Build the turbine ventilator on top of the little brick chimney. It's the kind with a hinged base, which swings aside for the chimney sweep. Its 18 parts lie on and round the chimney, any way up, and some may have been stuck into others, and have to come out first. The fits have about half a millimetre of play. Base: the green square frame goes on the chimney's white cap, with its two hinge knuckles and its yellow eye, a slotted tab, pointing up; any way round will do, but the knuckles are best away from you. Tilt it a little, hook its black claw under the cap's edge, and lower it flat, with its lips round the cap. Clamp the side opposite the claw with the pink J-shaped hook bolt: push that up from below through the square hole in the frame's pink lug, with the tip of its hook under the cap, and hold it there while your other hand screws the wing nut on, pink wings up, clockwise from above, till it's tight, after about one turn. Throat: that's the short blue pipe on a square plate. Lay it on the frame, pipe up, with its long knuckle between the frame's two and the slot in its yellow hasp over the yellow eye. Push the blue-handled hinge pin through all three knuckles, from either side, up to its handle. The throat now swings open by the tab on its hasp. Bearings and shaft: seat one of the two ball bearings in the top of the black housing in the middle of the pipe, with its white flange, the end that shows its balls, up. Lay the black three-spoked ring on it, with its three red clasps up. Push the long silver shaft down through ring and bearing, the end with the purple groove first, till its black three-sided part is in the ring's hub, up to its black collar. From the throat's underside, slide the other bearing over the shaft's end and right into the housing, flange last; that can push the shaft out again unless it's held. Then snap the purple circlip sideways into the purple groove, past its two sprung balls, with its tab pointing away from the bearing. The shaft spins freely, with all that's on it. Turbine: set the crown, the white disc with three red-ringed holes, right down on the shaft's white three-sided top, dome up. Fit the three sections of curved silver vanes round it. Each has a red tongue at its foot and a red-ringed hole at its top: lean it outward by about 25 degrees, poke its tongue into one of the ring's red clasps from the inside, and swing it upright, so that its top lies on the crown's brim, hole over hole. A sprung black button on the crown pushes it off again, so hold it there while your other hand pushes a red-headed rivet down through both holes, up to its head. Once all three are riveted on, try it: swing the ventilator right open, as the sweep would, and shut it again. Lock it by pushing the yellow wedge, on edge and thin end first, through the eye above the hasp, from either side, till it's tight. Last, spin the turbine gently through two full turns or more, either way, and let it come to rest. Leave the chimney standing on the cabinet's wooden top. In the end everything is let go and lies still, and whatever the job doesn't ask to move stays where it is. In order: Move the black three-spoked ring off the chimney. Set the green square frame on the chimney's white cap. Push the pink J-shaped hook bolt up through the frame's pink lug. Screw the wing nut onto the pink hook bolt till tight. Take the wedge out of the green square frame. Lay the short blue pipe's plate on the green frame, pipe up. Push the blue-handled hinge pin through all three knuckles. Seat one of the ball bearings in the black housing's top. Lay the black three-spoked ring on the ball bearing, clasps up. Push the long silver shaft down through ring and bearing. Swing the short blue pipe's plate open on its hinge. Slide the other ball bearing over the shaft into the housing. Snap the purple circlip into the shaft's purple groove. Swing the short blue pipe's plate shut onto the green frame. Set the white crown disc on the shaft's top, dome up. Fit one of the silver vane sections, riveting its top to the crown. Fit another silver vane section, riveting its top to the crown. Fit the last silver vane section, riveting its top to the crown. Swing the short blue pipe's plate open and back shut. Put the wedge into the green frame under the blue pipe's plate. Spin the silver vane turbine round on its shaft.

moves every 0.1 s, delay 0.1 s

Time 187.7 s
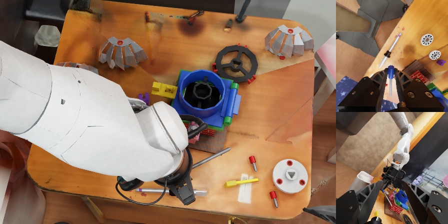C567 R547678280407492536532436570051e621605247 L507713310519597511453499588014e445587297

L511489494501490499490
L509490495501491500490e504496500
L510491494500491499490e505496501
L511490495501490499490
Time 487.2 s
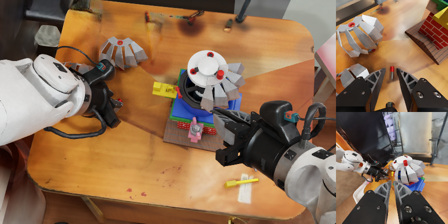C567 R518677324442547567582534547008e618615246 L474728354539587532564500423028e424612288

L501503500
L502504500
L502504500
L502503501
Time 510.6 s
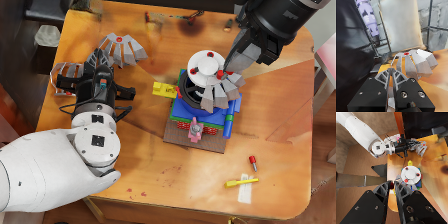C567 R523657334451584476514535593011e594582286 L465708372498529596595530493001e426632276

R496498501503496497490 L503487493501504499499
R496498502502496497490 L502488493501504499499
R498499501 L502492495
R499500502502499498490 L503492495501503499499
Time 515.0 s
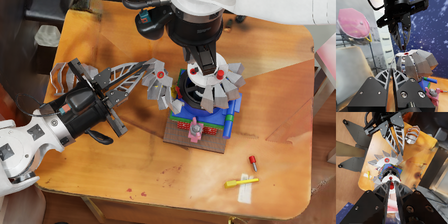C567 R510666344498600503475496597011e568574296 L492677347583495556555525421001e407620271

L503502504501503499499
L502503504501503499499e504511496
L502503503e503513494
L501503504500501500499
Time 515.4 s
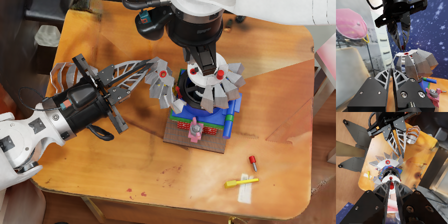C567 R510666344498600503475496597011e568574296 L493678349585493553552526419001e409622271

L503502502501503500499
L502501503501503499499
L502502504501502499499e505511496
L502502503501502499499e505513494
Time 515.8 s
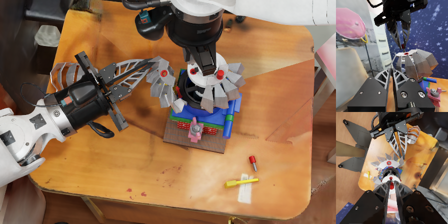C567 R510666344498600503475496597011e568574296 L494678349587492549549526417001e411624271

L501503503500502499499
L501502504501502499499
L502501503501502500499
L502502503501502500499e506511495
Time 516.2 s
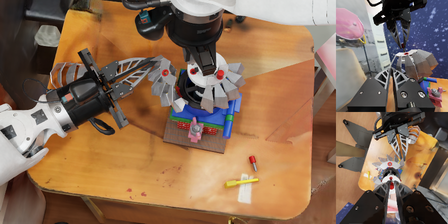C567 R510666344498600503475496597011e568574296 L495679350589491545546527415001e413628270

L501501503e505512493
L499502502
hold
hold
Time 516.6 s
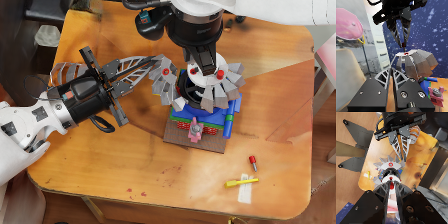C567 R510666344498600503475496597011e568574296 L495679351589490544545527415001e415631269

hold
L504502501499501499499
L508502502
L507501503
L505502503500499499499e506510495
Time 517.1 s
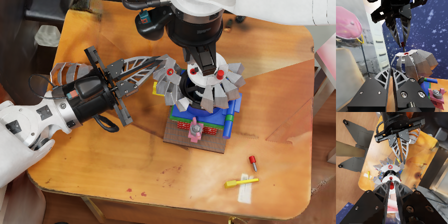C567 R510666344498600503475496597011e568574296 L498680351590490543544526414001e416632270

L505502503e507512493
L505502502499499498499
L503501502
L503501501
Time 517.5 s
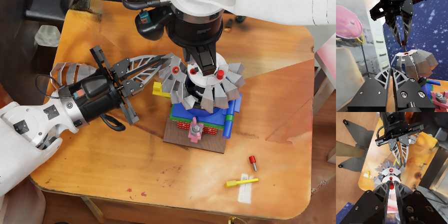C567 R510666344498600503475496597011e568574296 L500681352589489544546525415001e419635268

L503501501
L502500501e504506496
Le502506495
L499502501
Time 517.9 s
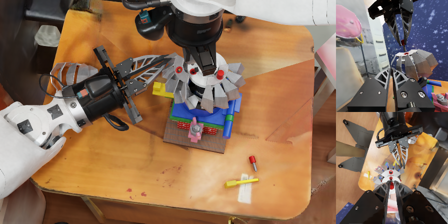C567 R510666344498600503475496597011e568574296 L501681352589488544546525415001e420637268

L500504500
L500504500
L500503501
L500503501e506508495
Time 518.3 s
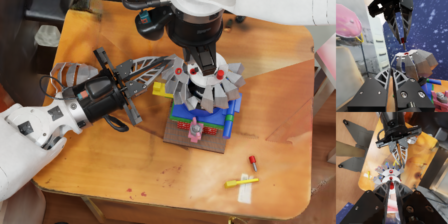C567 R510666344498600503475496597011e568574296 L501682353589488544546525415001e421638267

L500503500e507509494
L499503500
L499503501
L500503500
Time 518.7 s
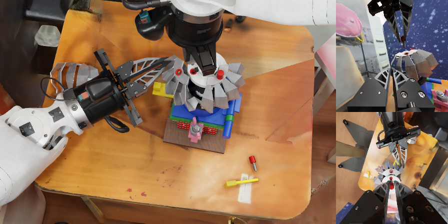C567 R510666344498600503475496597011e568574296 L501684352589488544546525415001e423640266

hold
Le503504497
L498501500e503505496
L497501499
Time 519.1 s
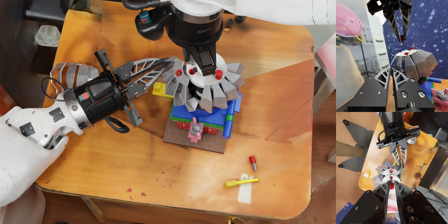C567 R510666344498600503475496597011e568574296 L501684352589488544546525415001e423641265

L496502499
L496502499499500502499
L496502499
L498501499e500503495
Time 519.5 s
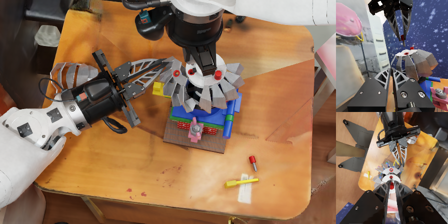C567 R510666344498600503475496597011e568574296 L499684352589490545546525415001e423641264

Le503504496
hold
hold
hold
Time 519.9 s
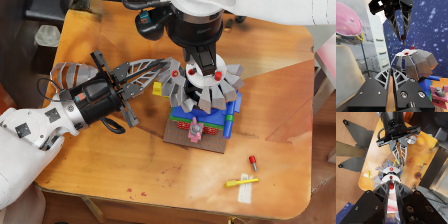C567 R510666344498600503475496597011e568574296 L499684352589490545546525415002e422642263

hold
L502500500500501503499
L503500501499502505499
L502498502499502506499
L502498501499502506499
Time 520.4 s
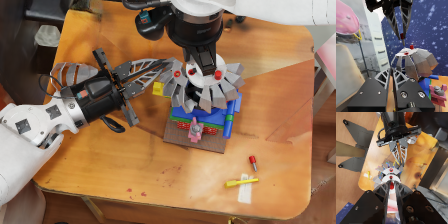C567 R510666344498600503475496597011e568574296 L500684352590496543542527413002e420640264

L502498501499501506499
L502498502499501506499
L502498501498501506499
L502499501498500507499
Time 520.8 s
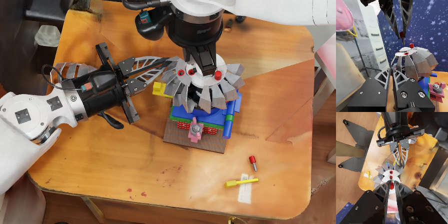C567 R510666344498600503475496597011e568574296 L501684353591504541539528412002e417638264

L502498501499500507499
L503498501499500507499
L503498501499500507499
L503498500499501506499
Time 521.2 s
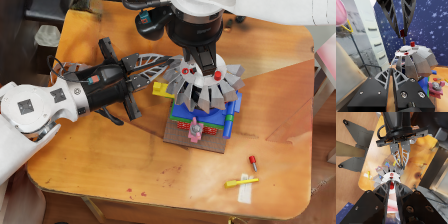C567 R510666344498600503475496597011e568574296 L502684353590516541536530411002e414635264

L503499500498501507499
L503499501498500508499
L502498500499500505499
L502499500499500505499
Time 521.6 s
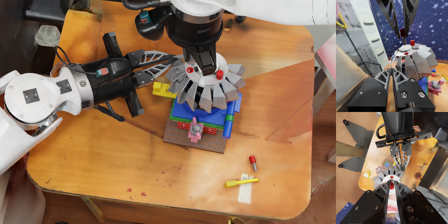C567 R510666344498600503475496597011e568574296 L504684353588525540533531411002e412632265

L502500501499500507499
L502500500499500505499
hold
hold
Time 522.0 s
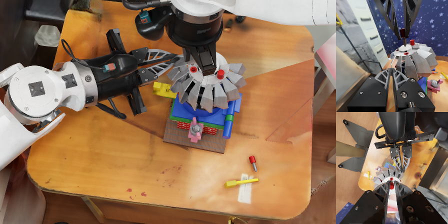C567 R510666344498600503475496597011e568574296 L504684354586531540531531410002e411631266

hold
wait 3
R502505501498500496490
R503509502497500493490
R501507503498500495490
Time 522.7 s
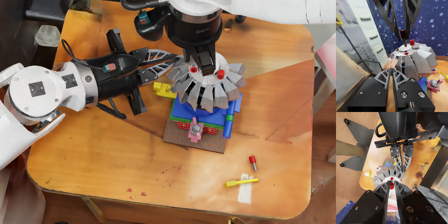C567 R510668344503600501474500597011e566574297 L504684354586531540531531410002e411630266

R501506503
R501506502
R500505500
R499502501
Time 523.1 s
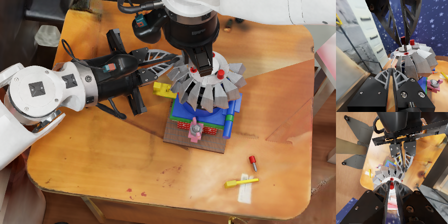C567 R511670344504600500475501597011e563576297 L504684354586531540531531410002e411630266

hold
R500502501
R500504501
R500505501
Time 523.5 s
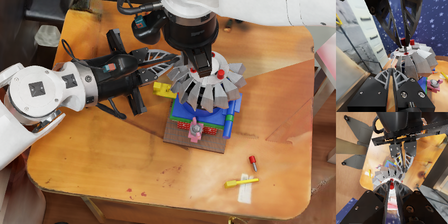C567 R510670344504600500475501597011e562576298 L504684354586531540531531410002e411630266

R500505501
R500505501
R500505501
R500503501
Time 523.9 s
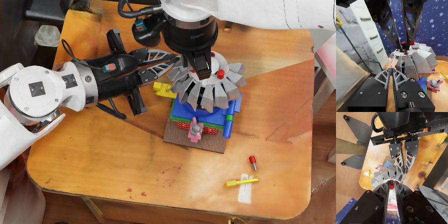C567 R510673344504600500475501597011e562577298 L504684354586531540531531410002e411630266

hold
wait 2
R500503500
R500505500
R500505500
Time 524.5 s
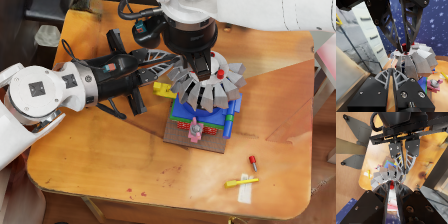C567 R510674344504600500475501597011e562578298 L504684354586531540531531410002e411630266

R500505501
R500506501
R500506500
R500503500
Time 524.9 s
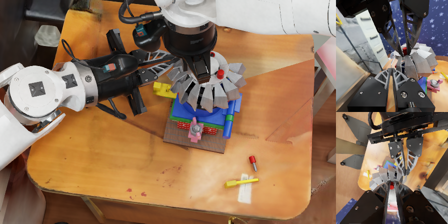C567 R510676344504600500475501597011e562579298 L504684354586531540531531410002e411630266

R500502500
R500502500
R500502500
R500502500
R500502500
R500502500
R500502500
R500502500
R500502500
R500502500
R500502500
R500502500
R500501500 L500499500500500500514
R500500500 L500499500500500500507
L495497498
L489496497
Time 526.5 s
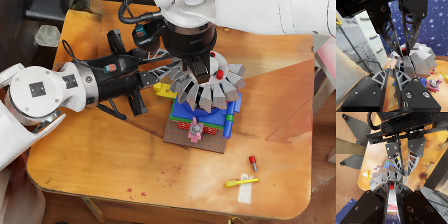C567 R510676344504600500475501597011e562579298 L504683353586531540530531410007e410630265

L492497498
L493495498
L489493497
L487494497
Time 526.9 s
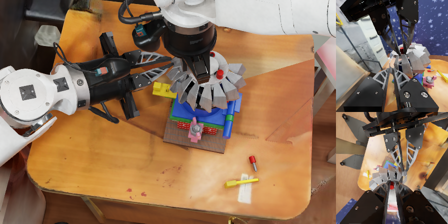C567 R510676344504600500475501597011e562579298 L500683351586532540530531410006e407629263

L489494496
L489493496
L488493497
R500500500500500500514 L494495499
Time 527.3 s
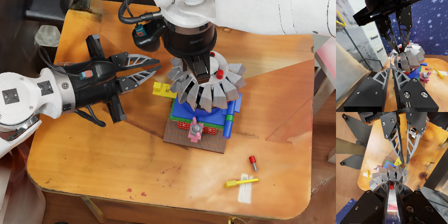C567 R510676344504600500475501597011e562579298 L495681349586532540530531410006e404627261

L498497501
L500498501
R500500500500500500491 L500498502
R500500500500500500490 L500498501
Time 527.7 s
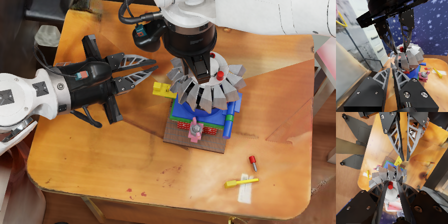C567 R510676344504600500475501597021e562579298 L495681349586532540530531410006e403626260

R500500500500500500494 L499498502
L499499502
L499499502
L499499502
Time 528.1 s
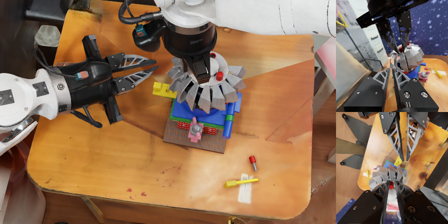C567 R510676344504600500475501597014e562579298 L495680349586531540530531410006e403626260

R500500499500495500500 L499499502
R501500497500490500500 L499499502
R502499496500488500500 L499499502
R502498497500488500500 L499499502
R502498496500489500500
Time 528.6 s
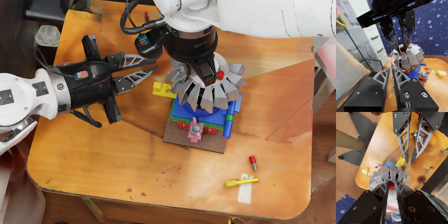C567 R511676343504600501461501592014e562578298 L495680349586531540530531410006e403626260

R502499496500489500500
R503499497500488500500
R503499498500488500500
R503498498500489500500
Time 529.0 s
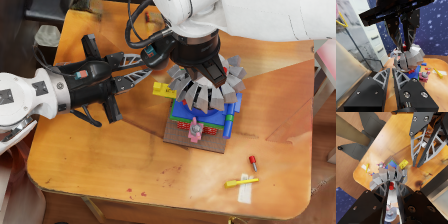C567 R511676342503600501444501583014e564576297 L495680349586531540531531410006e403626260

R503498497500489500500
R503499497500489500500
R503499498500489500500
R503499498501488500500
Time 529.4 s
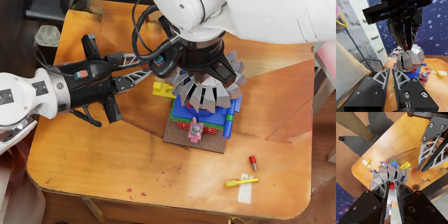C567 R512676341503600502432501574014e565575297 L495680349586531540531531410006e403626260

R504499499501488500500
R504499498500488500500
R504498499500489500500
R503498499500489500500
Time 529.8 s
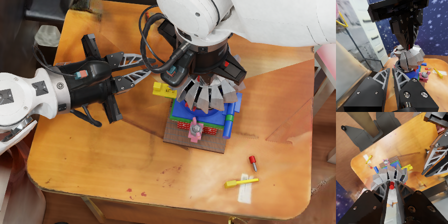C567 R514676340503600503420501560014e567574296 L495680349586531540531531410006e403626260

R503499499500489501500
R504499499500489501500
R505499499500488500500
R504499500501488500500
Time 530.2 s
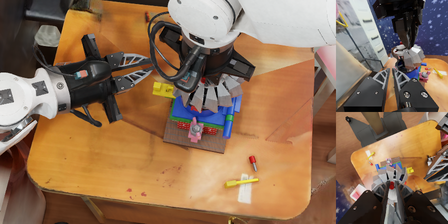C567 R515676339502600503411500546014e569573296 L495680349586531540531531410006e403626260

R504499500501489500500
R504499500500489500500
R504499500500489500500
R504499501500489500500
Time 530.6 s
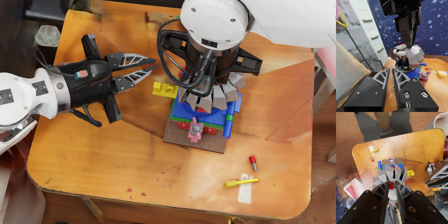C567 R517676339501600504404500528014e570571295 L495680349586531540531531410006e403626260

R504498501500488500500
R504498501500488500500
R504499501500489500500
R503499501500489500500
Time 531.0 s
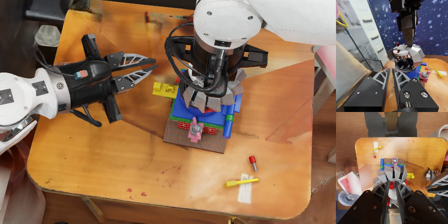C567 R519676339500600504401500510014e572571295 L495680349586531540531531410006e403626260

R504499501500489500500
R504499502501489501500
R504499502500489501500
R503499502500489500500
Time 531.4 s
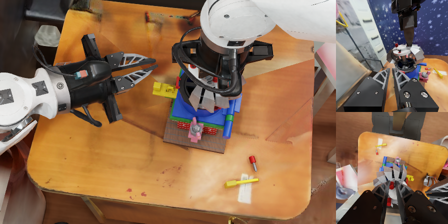C567 R520676340499600504400499493014e573571294 L495680349586531540531531410006e403626260

R503499504501489500500
R504499503500489500500
R504499503500489500500
R502499502500494500500
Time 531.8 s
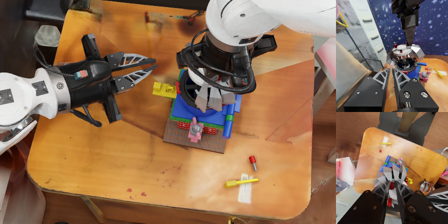C567 R521676341499600504403500476014e574571294 L495680349586531540531531410006e403626260

hold
hold
hold
hold
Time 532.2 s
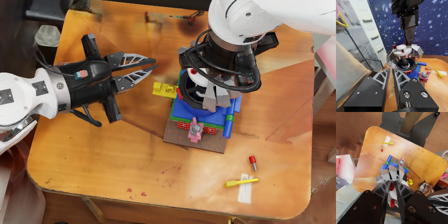C567 R521676341499600504403500475014e575571294 L495680349586531540531531410006e403626260

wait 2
R500496500
R500492500
R500490501
R500493500
R500494499
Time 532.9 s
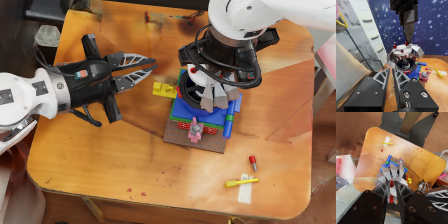C567 R521673341498600504403500475014e575569293 L495680349586531540531531410006e403626260

R500494499
R500493500
R501494500
R501494500
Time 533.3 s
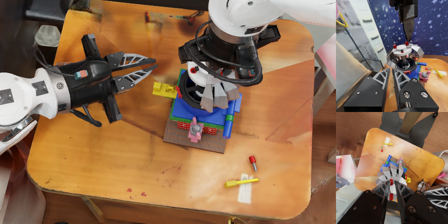C567 R521671341498600504403500475014e575568293 L495680349586531540531531410006e403626260

R500495499
R500495499e498492498
R500495499e497492498
R501496500
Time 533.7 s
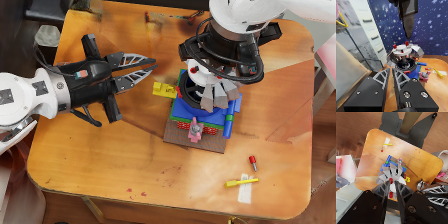C567 R521669341498600504403499475014e575566292 L495680349586531540531531410006e403626260

R501496500
R500496499
R500496499
R501496499
